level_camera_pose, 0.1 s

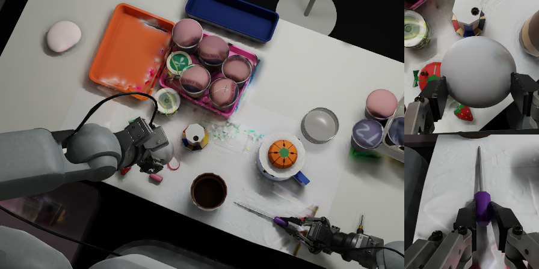R 204 1304 36, -78 53 33, 39 0 92, 18. L -108 1172 198, 27 95 16, 50 0 -86, 56. Camera 1317, 0 98 20, 100 0 0
R551826259422553533539500592018 L473793300527595516550500414056

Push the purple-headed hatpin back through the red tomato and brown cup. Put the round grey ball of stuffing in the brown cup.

R551826259422553533539500592000 L480792295528595515550499413016
